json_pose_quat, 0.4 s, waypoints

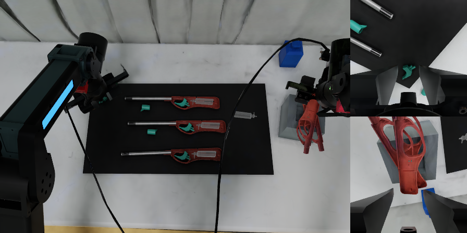R 474 -307 137, 32 -11 -94, 30 95 0, 46. L 484 214 64, 11 2 -99, -55 83 -4, 33. Camera 140 -6 853, 36 4 -93, 4 -100 -2
{"right": {"position": [0.474, -0.307, 0.137], "rotation": [0.171, 0.148, 0.974, -0.028], "gripper": 0.046}, "left": {"position": [0.484, 0.214, 0.064], "rotation": [0.054, -0.289, 0.956, -0.005], "gripper": 0.033}}

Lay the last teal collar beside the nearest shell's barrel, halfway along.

{"right": {"rotation": [0.170, 0.148, 0.974, -0.028], "gripper": 0.047}, "left": {"position": [0.537, 0.297, 0.044], "rotation": [0.127, -0.154, 0.980, 0.020], "gripper": 0.034}}
